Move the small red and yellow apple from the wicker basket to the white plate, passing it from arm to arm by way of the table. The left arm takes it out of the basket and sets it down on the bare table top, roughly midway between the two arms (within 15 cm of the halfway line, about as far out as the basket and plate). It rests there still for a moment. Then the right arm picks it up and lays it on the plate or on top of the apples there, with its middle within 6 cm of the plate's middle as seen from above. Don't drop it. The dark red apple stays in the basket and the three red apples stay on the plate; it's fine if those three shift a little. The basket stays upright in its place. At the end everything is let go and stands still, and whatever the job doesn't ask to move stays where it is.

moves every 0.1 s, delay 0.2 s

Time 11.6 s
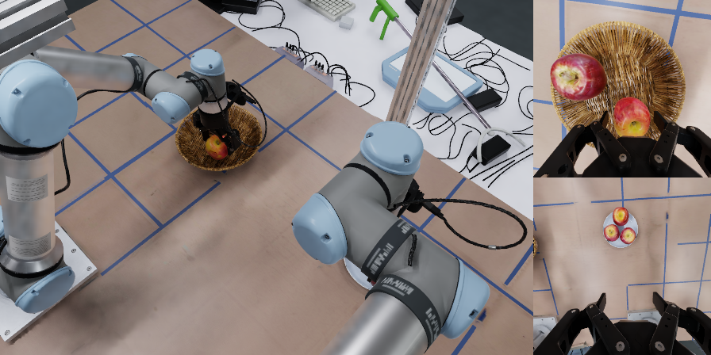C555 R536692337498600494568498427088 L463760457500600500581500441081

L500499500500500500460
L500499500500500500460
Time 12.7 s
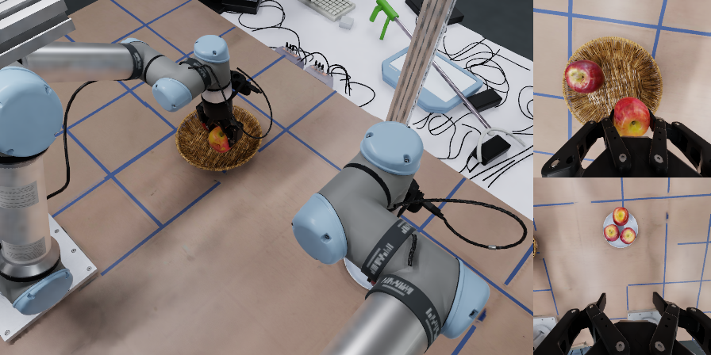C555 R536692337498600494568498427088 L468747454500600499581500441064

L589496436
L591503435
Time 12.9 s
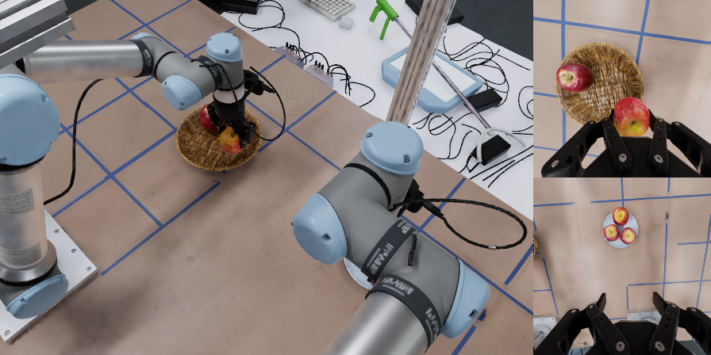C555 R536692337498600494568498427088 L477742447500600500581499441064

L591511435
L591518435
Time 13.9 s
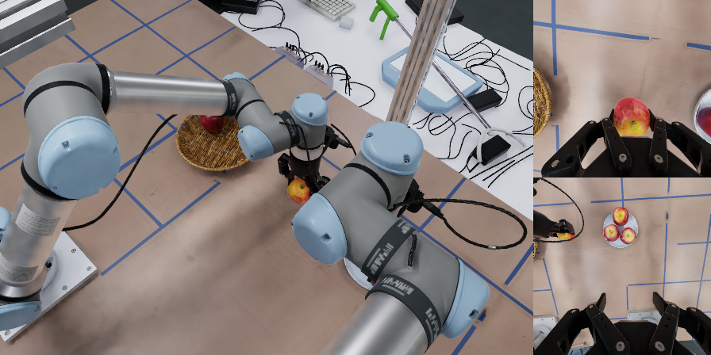C555 R536692337498600494568498427088 L521757417500600499581500441064

L502509498
L501505499
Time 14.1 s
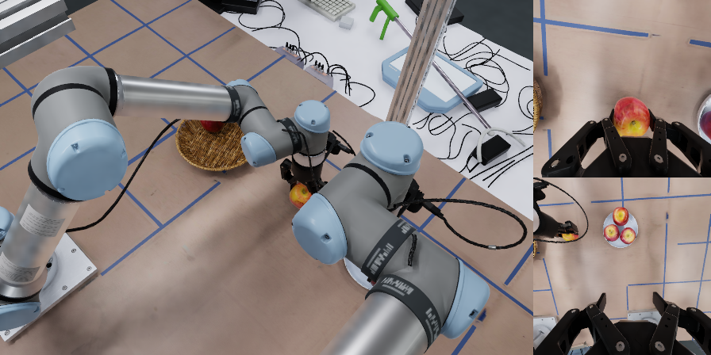C555 R536692337498600494568498427088 L522761416500600500581499441064

L500502499
hold
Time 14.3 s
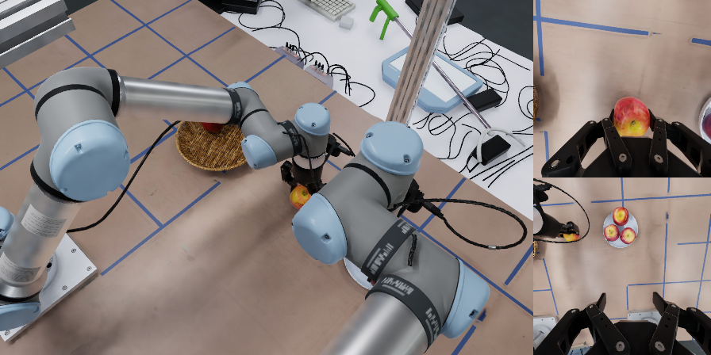C555 R536692337498600494568498427088 L522762416500600500581499441064

hold
hold
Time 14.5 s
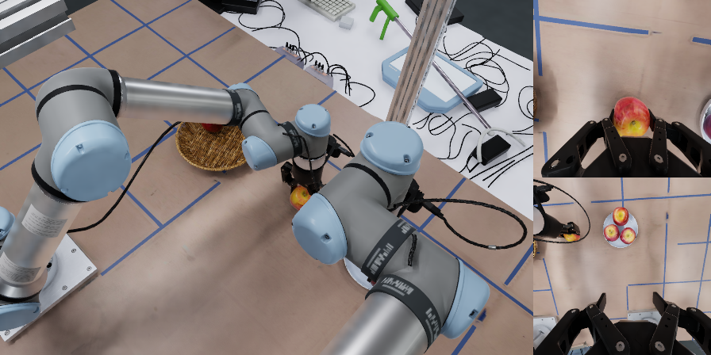C555 R536692337498600494568498427088 L522763416500600500581500441064

L500499500500500501525
L500498500500500501525
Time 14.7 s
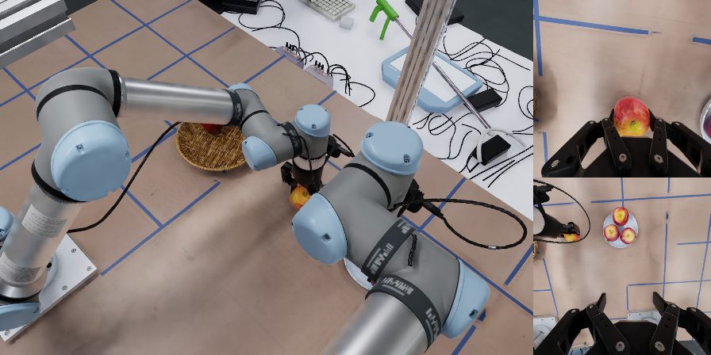C555 R536692337498600494568498427088 L522763416500600500581500441064

L500497500500500501525
L500496500500500500525
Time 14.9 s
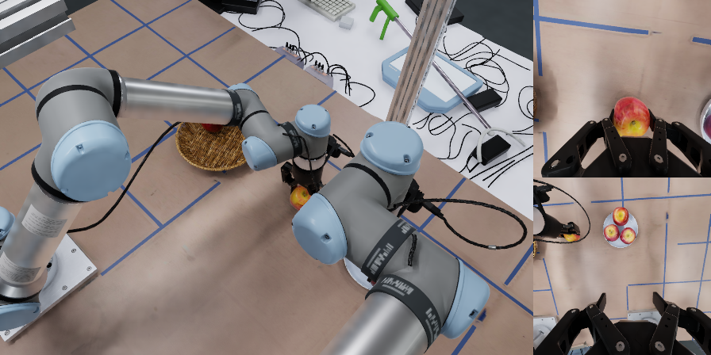C555 R536692337498600494568498427088 L522763416500600500581500441064

L500480500500500500522
L500464501
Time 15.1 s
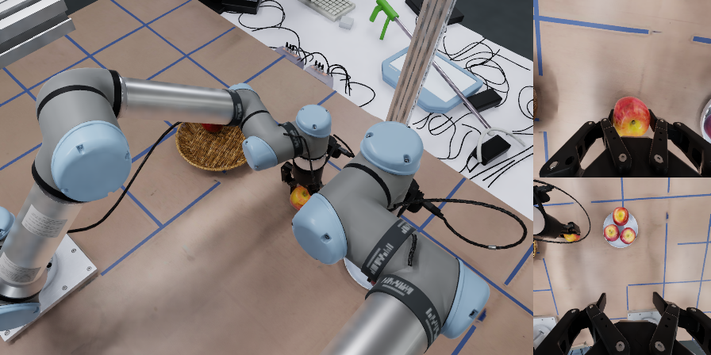C555 R536692337498600494568498427088 L522763415500600500581500441067

R498507515500496500500 L497438505
R495513529501492500500 L493416510
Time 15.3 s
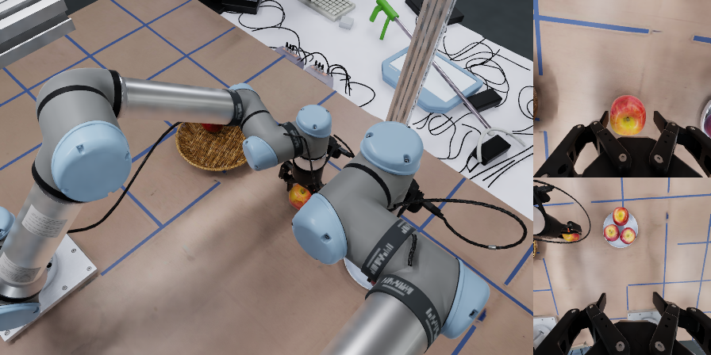C555 R536692337498600494568498427088 L522762415499600500581500441088

R491524554501487500500 L479413527
R488533574502483500500 L465415543
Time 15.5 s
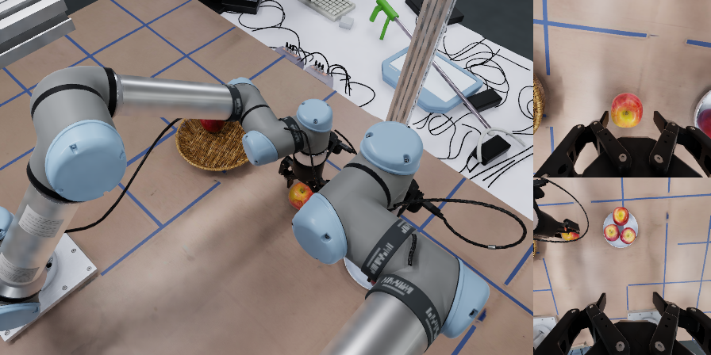C555 R535693338497600494568498427088 L522756415499600500581500441088

R485540589502479500500 L450431559
R483544598502476500500 L439447571
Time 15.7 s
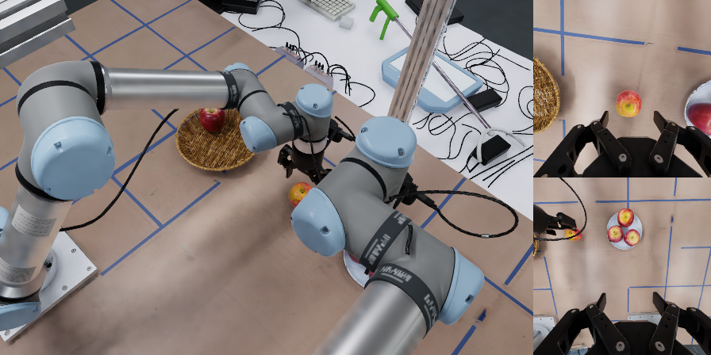C555 R535695344498600495572498430088 L520746418499600500581500441088

R482547602502474500500 L431462578
R482548604502472500500 L427473583
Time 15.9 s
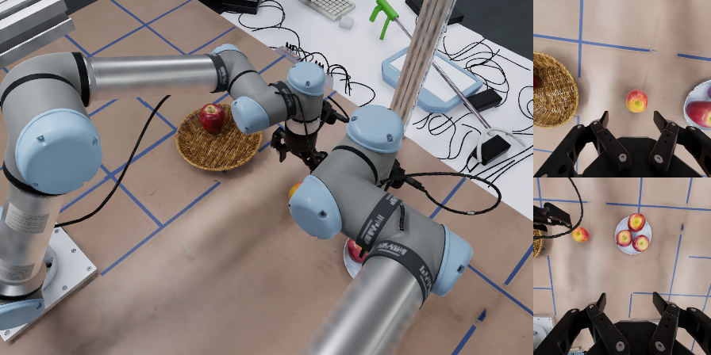C555 R533700354498600495577498437088 L515737424499600500581500441088

R482551604503471500500 L426479584
R482554603503471500500 L425482584
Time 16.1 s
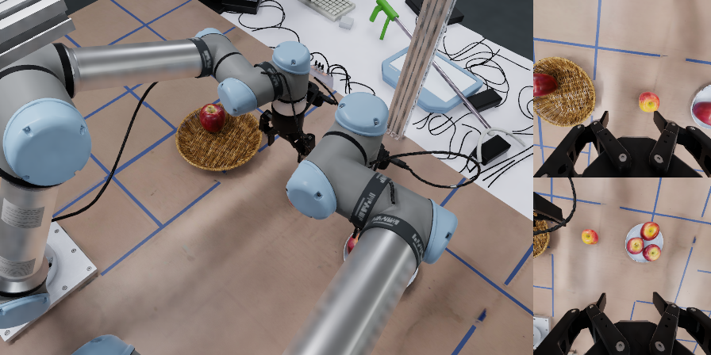C555 R531705366499600496584499445088 L507733434500600500581500441088

R482559601503471500500 L434485574
R482563598503472500500 L444488563
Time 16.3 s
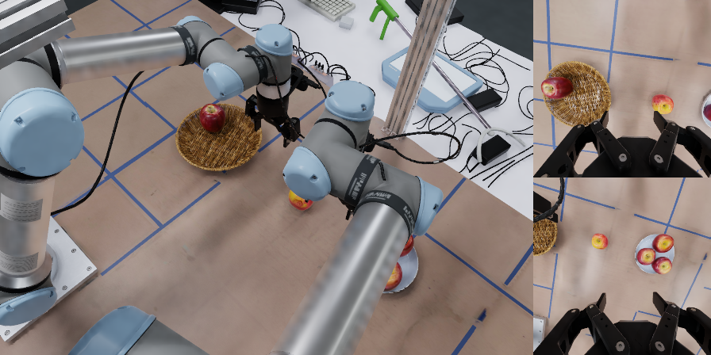C555 R529711378499600496590499456088 L499730444500600500581500441088

R483570590502474500500 L461491543
R484577583502476500500 L475493527
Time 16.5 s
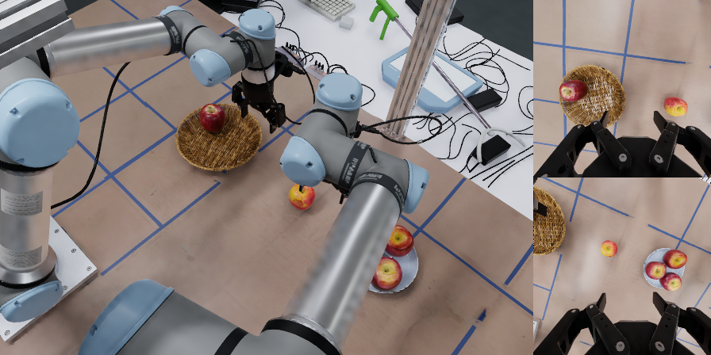C555 R527718390499600498594500467088 L490729453500600500581500441088

R488574563502481500500 L486495515
R491569546501484500500 L492496507
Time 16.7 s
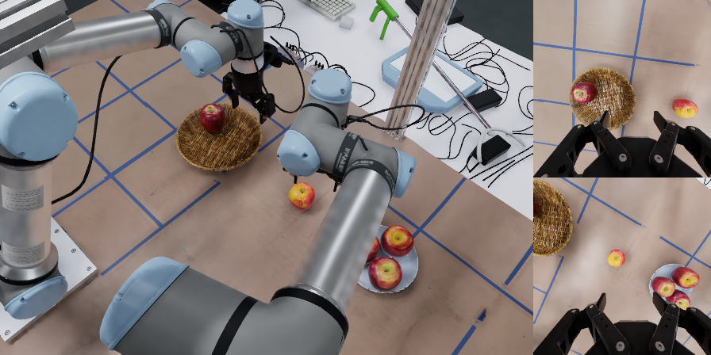C555 R525726402500600499597500478088 L485728459500600500581500441088

R494550528501490500500 L496496503
R497532516501493500500 L499498500
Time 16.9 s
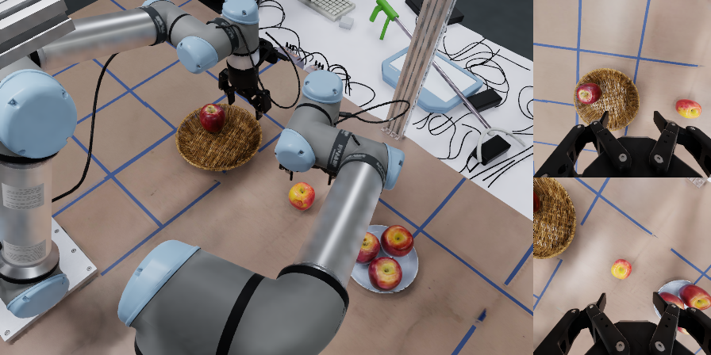C555 R524733409500600499599500485088 L483728461500600500581500441088

R498518508501496500500 L502499498
R499509504 L503500497
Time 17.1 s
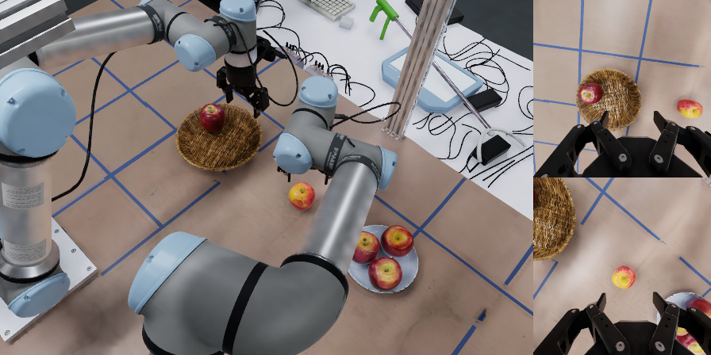C555 R523742414500600499600500491088 L482727463500600500581500441088

R499504502 L503500497
R499503501 L503500497
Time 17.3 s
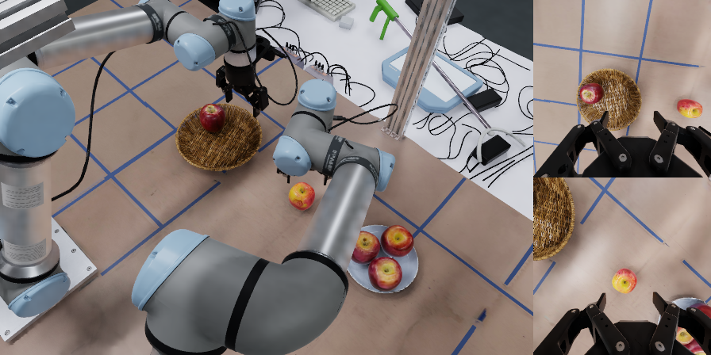C555 R523744415500600500600500493088 L481727463500600500581500441088

R499502500 L502500498
hold
